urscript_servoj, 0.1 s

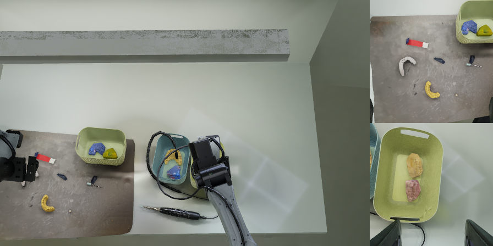R joints 24 91 86 -62 17 10, 356 -204 213, 47 -12 -88, 13 -97 20, 54. L joints 13 76 98 -83 7 11, 275 351 318, 49 -2 -87, -1 -100 1, 98. Camera -113 -159 1545, 41 4 -91, 10 -100 0
servoj([0.4264, 1.5917, 1.5009, -1.0751, 0.3039, 0.1781]) # right
rq_move(114) # right
servoj([0.2193, 1.3309, 1.7134, -1.4569, 0.1215, 0.1974]) # left
rq_move(0) # left

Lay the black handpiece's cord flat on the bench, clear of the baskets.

servoj([0.5046, 1.7112, 1.5649, -1.0372, 0.3915, 0.2483]) # right
rq_move(141) # right
